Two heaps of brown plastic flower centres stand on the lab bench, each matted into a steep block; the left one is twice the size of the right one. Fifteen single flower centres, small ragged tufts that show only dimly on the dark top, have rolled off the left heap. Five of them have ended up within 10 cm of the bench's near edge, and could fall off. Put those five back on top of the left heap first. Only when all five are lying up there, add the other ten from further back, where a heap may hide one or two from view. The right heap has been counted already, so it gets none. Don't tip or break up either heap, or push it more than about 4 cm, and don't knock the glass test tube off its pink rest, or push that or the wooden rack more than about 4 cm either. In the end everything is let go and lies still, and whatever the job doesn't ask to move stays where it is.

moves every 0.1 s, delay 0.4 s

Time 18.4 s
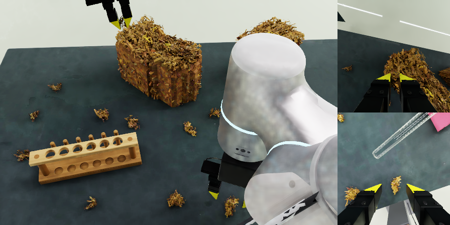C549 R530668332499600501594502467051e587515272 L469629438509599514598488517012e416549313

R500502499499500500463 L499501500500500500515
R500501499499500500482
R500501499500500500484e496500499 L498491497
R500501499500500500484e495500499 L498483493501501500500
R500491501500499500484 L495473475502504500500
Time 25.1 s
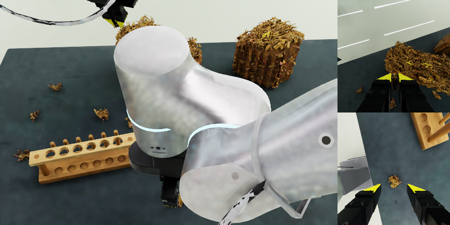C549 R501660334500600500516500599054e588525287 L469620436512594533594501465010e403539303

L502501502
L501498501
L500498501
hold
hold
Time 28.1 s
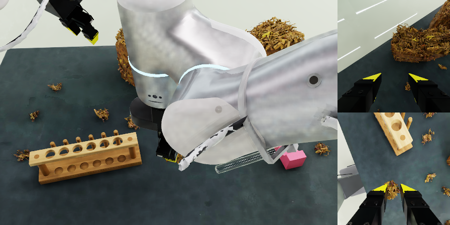C549 R500644356498600501532500595025e588526289 L443625416521594527576502435054e380535289

R494468574502513504490 L445529446499507498500
R496480575502513503490 L450534443499506498500
R497490576502513503490 L455539441499506499500
R499500560501510502490 L466544439498505499500
R499506544501507502490 L475546440498503499500
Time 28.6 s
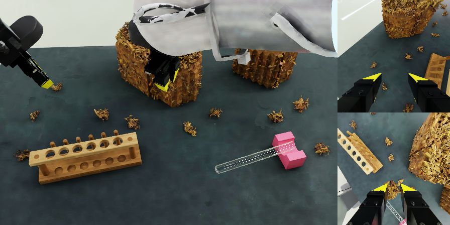C549 R497625388493600505551500586025e580533296 L419638393527594522560502420054e363533271

R499505522500503501490 L486539452498502499500
R499503508 L493530463
R499501502 L498516480
L499507491
L499501498
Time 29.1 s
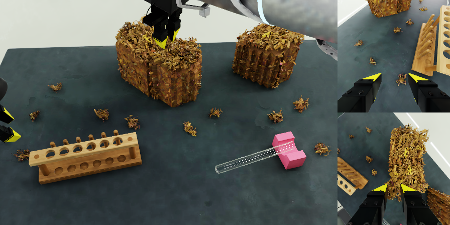C549 R497623413491599507563500578025e569545305 L405656368530593520551502414054e355532258

hold
hold
hold
hold
R500509500
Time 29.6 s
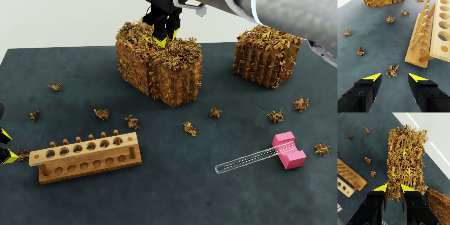C549 R497623413491599507563500578024e568547306 L404660363531593519552500414054e354533256

R500519500
R501525499
R502526498
R502519499
R502514499
R502507500501501500514 L501504502500507500500
R502503500500501500514 L502507504500513500500
R502500499500500500511 L504514508499517500500
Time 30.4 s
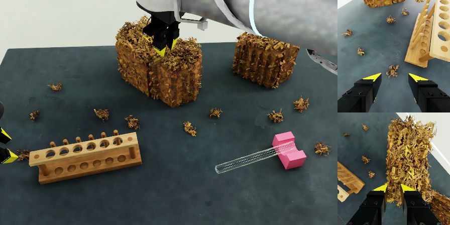C549 R496631413490599507563501578024e569548307 L404660363531593519552500414054e354533257

R501498501 L506519510499521500500
R503490499 L507520510499516500500
R505482498 L507520508500509499500
R520471491 L507516504500505499500
R533465483502500501500 L505514501
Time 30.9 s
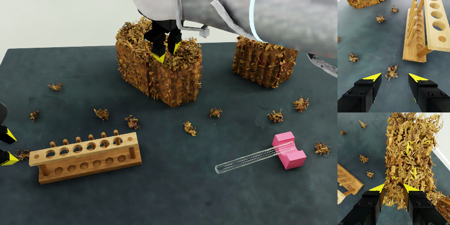C549 R497633413490599508563501577037e570547307 L405664364534594510527501404054e354535261

R552471476502500502515 L503507501499500500460
R564481471502500503515 L502503501499500500460
R571500467501501502508 L501501501500500500460
R572512466501501501500 L501500501500500500477
R568524465500501501500 L502501501500500500477
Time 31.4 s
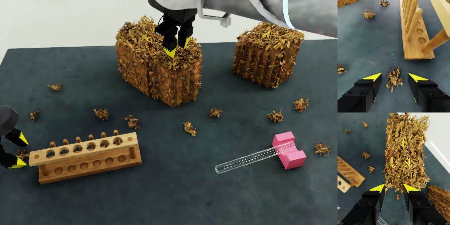C549 R508624408489599509563500578044e582539301 L407671366535593507519500402041e353539268

R566530466500501502500 L501501501500501500477
R566535466 L498490501
R567537466499501501500 L495480502500499500490
R566536466500501502500 L497460517501495501490
R566535465 L500446531502493502490
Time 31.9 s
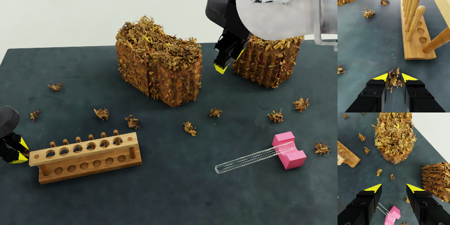C549 R538630394485598513562499578051e611528288 L407671367535593507519501402024e354539268

R566536464499501502500 L511442548505493503490
R564535465 L521446556505491503490
R563535466499502502500 L533454556504491502490
R560535467500502502500 L541459555504492502490
R548528473499502502500 L548464553504492502490
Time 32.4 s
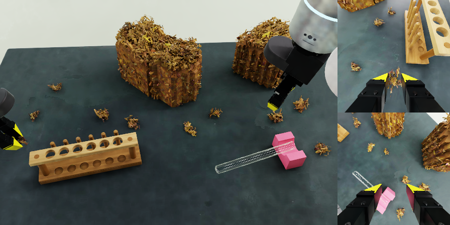C549 R567646379483597515562499579051e634529277 L407656374532594509529499404024e356536267

R535522478498502502500 L552467552503492502490
R518510490 L555469549503493501490
R507504495 L556470550504493501490
L556472549503493501490
L556472549503493501490
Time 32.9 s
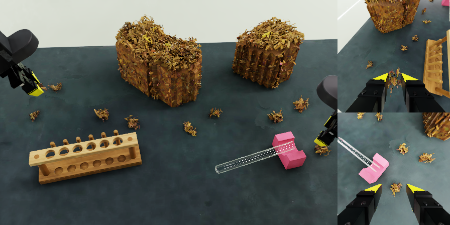C549 R591659367481597515562500578051e650533266 L423638398526595518549503413024e365536278

L557475550504492501490
L558478550504492501490
L559485550503492501490
L559491551503492501490
L558498550504492501490
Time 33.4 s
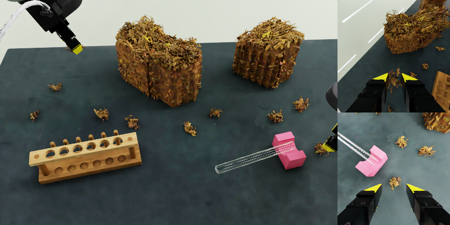C549 R593660365481597515563501578051e653534264 L446625422521594526564507423024e382539295

L556504547504492501490
L545509534502495501490
L535509524501497501490
L519506513
L509502506
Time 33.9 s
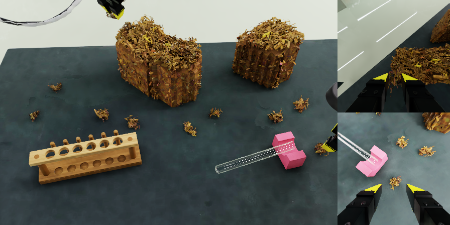C549 R593660365481597515563500578051e653534264 L469620445515593534577511437024e403547310

L503500501
hold
hold
hold
R499504501500507500500 L500507500
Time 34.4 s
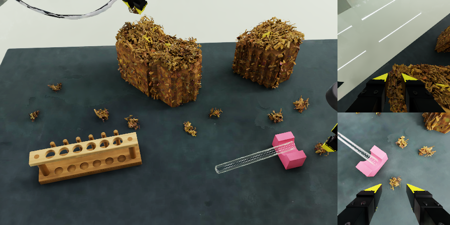C549 R593660365481597515563500578051e652534265 L478623451513593535578512439024e415555316

R499508502500513499500 L500516500
R499517500499517499500 L500522499
R498522501499521500500 L499525498
R499525500499515499500 L499520499
R501525499498509499500 L499516499
R501520499498505499500 L499509499500500500514
R501515500 L499505499500500500514
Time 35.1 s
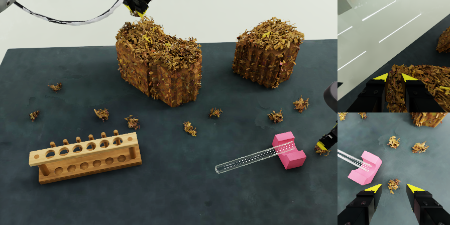C549 R591664368485597521581500558051e651534268 L479628451514592536578512439024e415556317

R500508501500501500460 L498503499500500500511
R501504501500501500460 L497500500
R502502500500500500463 L497493498
R501501500500500499480 L497485496499499501500
R501501500499500499480 L494475481497497500500
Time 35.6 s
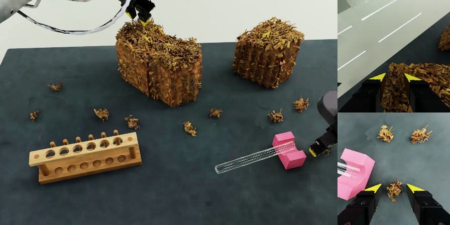C549 R591671368487597521586500551038e647535274 L479631451514592536578512439036e414556317

R501501500499501500480 L492466468496495499500
R499490500e507501492 L485470451494492499522
R498478499500499500490e511499484 L482476440493490500522
R483458510502497501490 L482495434492491501512
R469444521503497502490 L484508434492491501500
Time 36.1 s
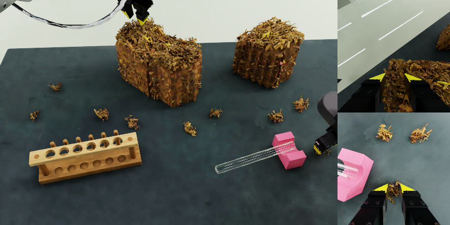C549 R591671368487597521586500551021e647534273 L477626444512594531581509442036e411550313

R451440534504494502490 L488527438491491501500
R444443540505493502490 L491538442492491501500
R440451542504492502490 L497549448491490501500
R439457541504492501490 L501555451490490502500
R438460543504493501490 L507557460490490503500
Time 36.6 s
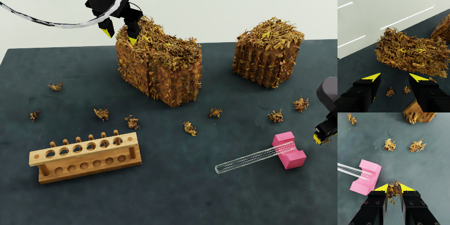C549 R584656372486597519584502553021e645532271 L470627415507598519591501459057e402536300

R437463542503492501490 L512559465490490503500
R437464543503493502490 L513548476492492502500
R436465543503493502490 L510537483493495502500
R436468543503493502490 L506519492496498501500
R435470543503493502490 L502508497
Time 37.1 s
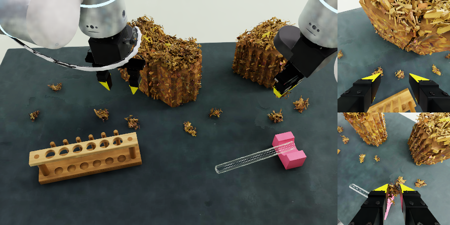C549 R559637391481596520578502563021e629529281 L471651395502600506598499479057e401534299

R434479542503493502490
R433486543503494502490
R434497541502494501490
R435502539502494502490
R448506530502496502490
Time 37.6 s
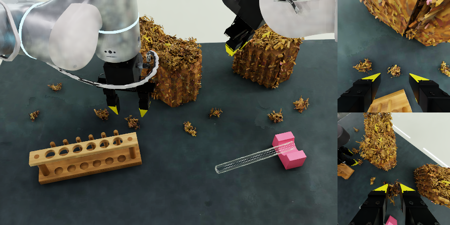C549 R531623411476595522570501572021e608534295 L473660390500600500599500483057e405538303

R462507521501497501490
R480505510
R490501504
R497499500
R498499499
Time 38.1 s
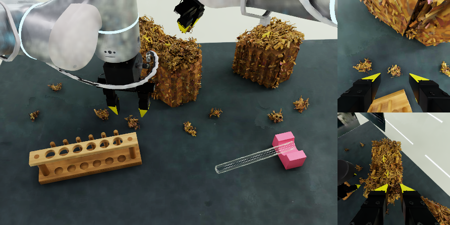C549 R507623428473594523563499577021e588544307 L473660390500600500599500483057e404538303

hold
hold
hold
hold
R500509500 L500510500
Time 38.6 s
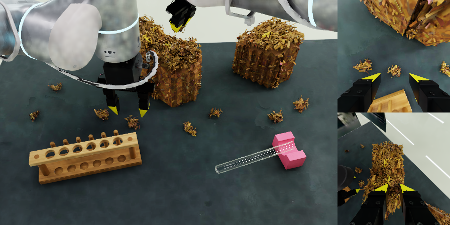C549 R505623429472593523563500577021e585547309 L473660390500600500599500483057e405538303

R500518500 L500521500
R501524499 L499528498
R501525498 L499529496
R502519499 L499523496
R502515499 L500517496
R502508500500501500514 L500510497500500501460
R502504500500501500514 L500505498500500501460
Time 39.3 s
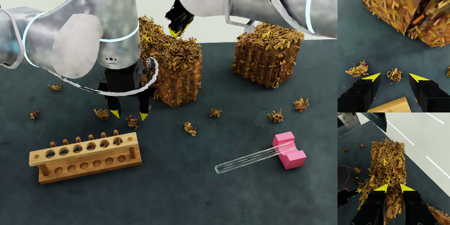C549 R504629429471593523563500578021e585549310 L473667392501600501599499484057e405541305

R502502500500500499511 L501502498499500500460
R502501501 L501501499500500500476
R504492500 L501501499500500500480
R504483499 L501502498500500500480
R519472490500499499500 L500490498500500500480
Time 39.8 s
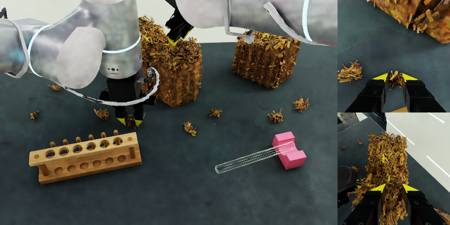C549 R504633428472593523563500578034e585549311 L473672391500600500599500484021e406543307

R532464482500498499500 L500478499
R549474473499497498521 L499453506504500499490
R560488469498497496521 L498434513507500499490
R563512466497497495511 L498423522509500498490
R561527468497497495500 L499421530511500498490
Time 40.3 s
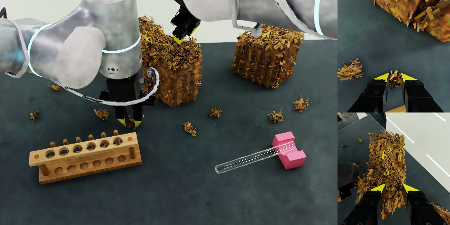C549 R511627424474594521562500578034e591545307 L473670390499600499599501484021e405541305

R559539468496496495500 L503425539510500498490
R559545469495496495500 L508429544508500498490
R558547470495497495500 L516441555508500498490
R557547471495497495500 L522453562508500498490
R554547471495497495500 L528477564507500499490
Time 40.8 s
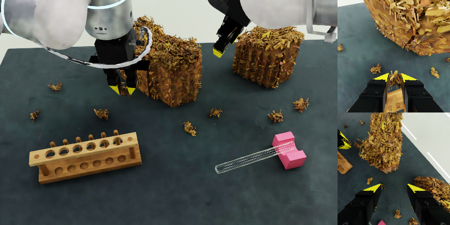C549 R538632410480597516556498583054e611537298 L471640399501599510599501483021e404533299

R552546472496498495500 L531495565507500499490
R540536478496498497500 L525508549504500500490
R529527482496499498500 L519513534
R515513492 L511509518
R506505497 L506504508
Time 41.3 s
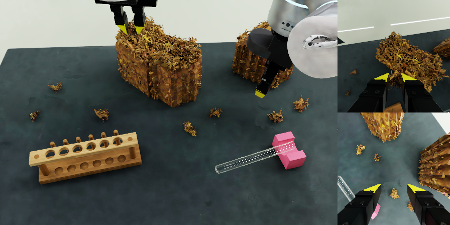C549 R562653397487599509550498587054e623537294 L480619427504597523599500484021e414538304

L502501502
hold
hold
hold
hold
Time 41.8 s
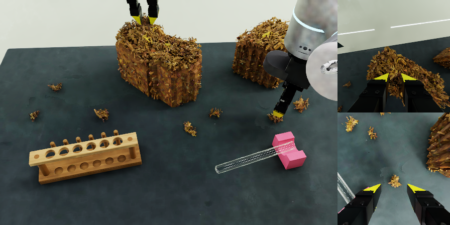C549 R570660392489599505549501587054e628538293 L485623436503597523599501484021e423547311

R499510502 L501509500
R498521503 L501519500501500499490
R498528501 L500525499
R499529500 L497526496
R499522500 L497518499
R499516499 L498513499
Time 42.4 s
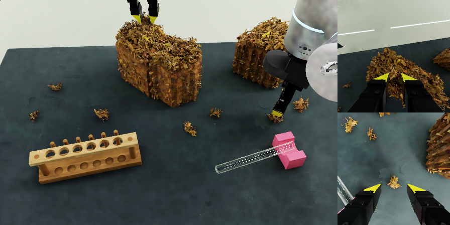C549 R569663394488599507549500587054e627539295 L486624437504597525599500484021e422547312

R499508500500500499460 L499508499500500501514
R500504500500500499460 L500504499500500501514
R499502499500500500460 L500501500500500500511
R499501499500500500476
R499501499500500500476 L498491499
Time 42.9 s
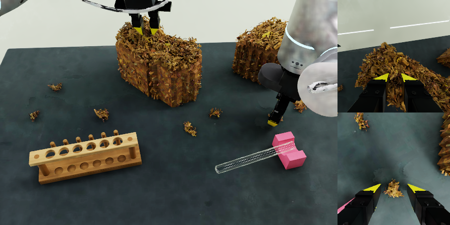C549 R569672394489599506549500587040e625542299 L485632436504597524599500483022e421549313

R499501499500500500476 L497483497
R499490499 L486472484499498500500
R498479499 L476465472
R486459503501496500490 L463473460499497500528
R473443508503492501490 L453484451498495500528
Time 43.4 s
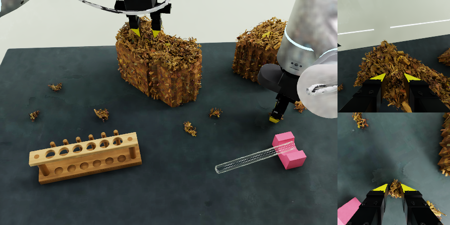C549 R569672394489599506549500587025e624542298 L485631435504597524599500484033e419546310

R457435514505490502490 L452511449496495500516
R449437516505489502490 L455530453496494500500
R443442516505487501490 L462550457495494500500
R440446516505487500490 L466560461495495501500
R437450516505487500490 L470565466495495501500
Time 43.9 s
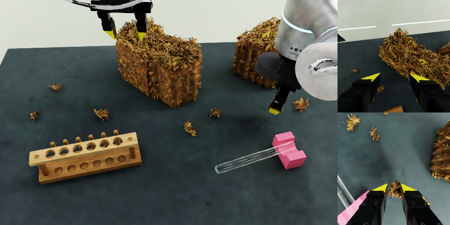C549 R563656394490599505542500591025e623538296 L470625417503598521599499490060e407535301

R436453516505487501490 L474565468495495501500
R434459517504487501490 L480551475495497501500
R432464519504488500490 L485538481496498501500
R431476522504488500490 L493519492
R431487522504488500490 L497509495
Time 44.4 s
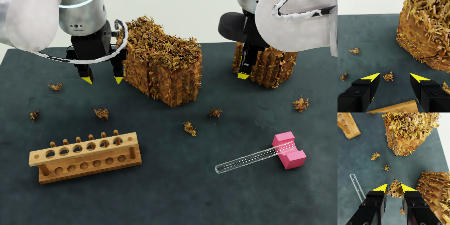C549 R538633401489599508521494597025e610536297 L456650402501599516600499499060e396533296

R446498517503491500490 L499503499
R461503512502494500490
R480502506500497500490
R491499503
R496497501
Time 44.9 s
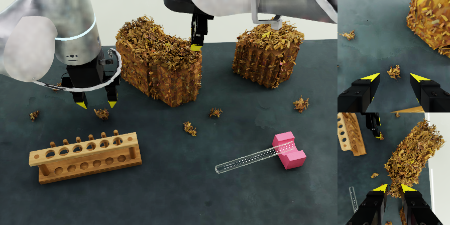C549 R510623411488599512502488599025e592540303 L452660397500599513600500501060e394535297

R498497500
R498498500
R498498500
R499498500
hold
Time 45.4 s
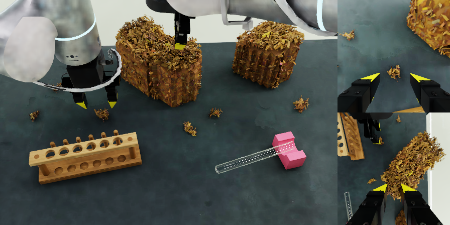C549 R505624413488599512500488599025e586543306 L452660397500599513600500501060e394535298

hold
R500508500 L501510500
R500516500 L501521500
R502522499 L500527499
R503525499 L499528499
R503520500 L500521500
R503515500 L500515500
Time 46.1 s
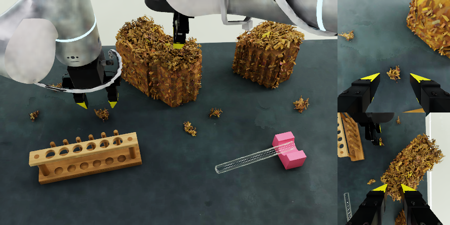C549 R504625413487598512499487599025e586543306 L453662398500599514600500501060e395536299

R503509500500501499514 L500507501500500500460
R503505500500501499514 L499503501500500500460
R502503500500500500511 L499500502500500500460
L499500501500500500472
R504494500 L500500501500500500479
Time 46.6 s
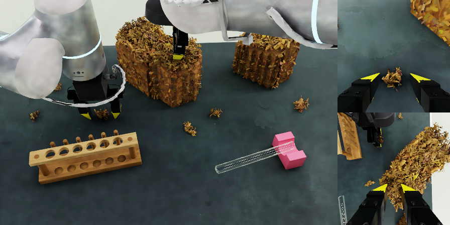C549 R504632413487598512499488599026e586545307 L453672397500599512600500501047e396540303

R507485499500499499500 L500500501500500500479
R523476495501494498500 L500489500500499500479
R535470491501490498500 L501477500500498500490
R553477486500487498516 L505454507501490499490
R564487485500485498516 L509437514502483498490
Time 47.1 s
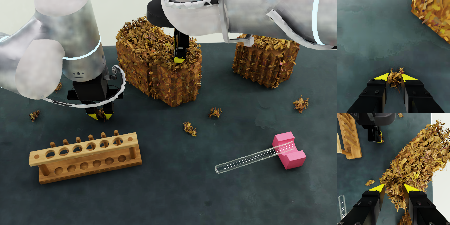C549 R506631412489599511499489599038e589543306 L453672398500599513600500501022e396539302

R572505485499486497509 L514427525504478497490
R572517487499486497500 L517427531505474497490
R569527487498486497500 L520431535505474498490
R568533487498486497500 L522434537505474498490
R568535487498486497500 L529443543505475498490
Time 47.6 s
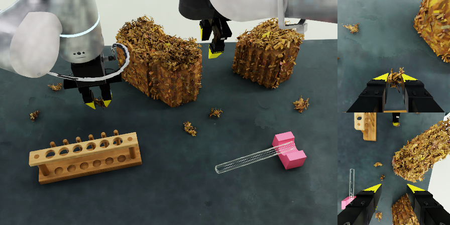C549 R530624406491599509472489595053e606538300 L454654400499599510597499525022e399534298

R569537487497487496500 L532450548504476498490
R568539491497487497500 L537469553504476498490
R565541495497486497500 L540486556505477498490
R561545501497487497500 L533501543503484499490
R555547506497487497500 L524510531501490500490
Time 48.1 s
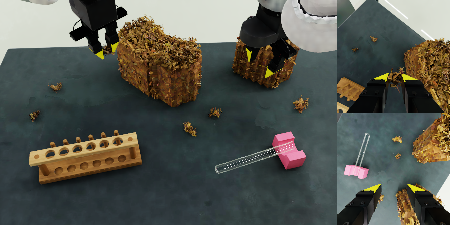C549 R560638401496600505444493583054e627539294 L463625417497599513571493570022e411533299

R541539507497491498500 L513509517500495500490
R528531506497495498500 L506505508
R513516505499497499500 L501502502
R504506503
hold
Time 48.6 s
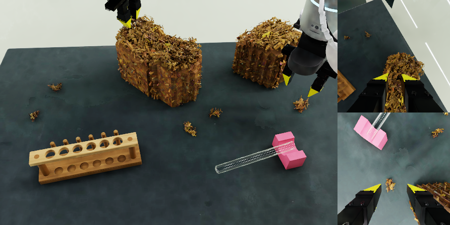C549 R586657402499600501424499565054e638544293 L476622435496599516550488586022e426543308

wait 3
R500510502500494500500 L500508500
R500519503500487500500 L500517500
R501526501499489500500 L499523498
R501528500499492500500 L499524497
R500522499499496500500 L500519498
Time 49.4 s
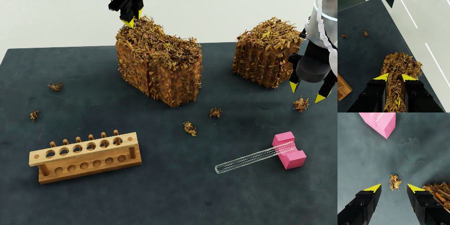C549 R588661404500600501420500560054e638548295 L477623436496598517549487586022e428546310

R501518498 L501514499
R501510499500500500460 L501508499500500501514
R501505499500500500460 L501504499500500501514
R501502499500500500460 L501501499500500500511
R501501499500500500480
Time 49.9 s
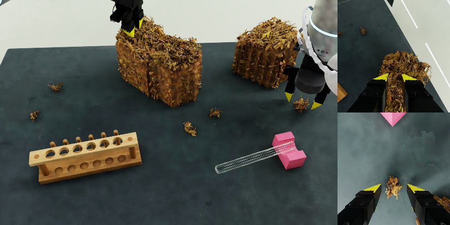C549 R588671405500600500413500549054e638551298 L476631436496599517549487586022e427547311

R501501498499500500482 L499493498500502500500
R501502498499500500482 L497484498
R500490498500501500482 L483475490500508501500
R500478497 L471470484500515502500
R490457492501507500490 L454478476499519501518
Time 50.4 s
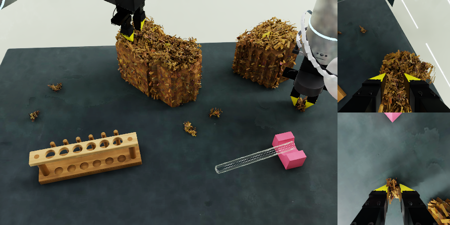C549 R588672405500600501413499549019e639552298 L476632435496599516550488586034e426546310

R479441488503512501490 L445487471499522501518
R459437493504515503490 L439504467498521501510
R448441498504519503490 L440516467498520501500
R440448508504518503490 L441528467497519501500
R435452516504516503490 L443534467497519501500
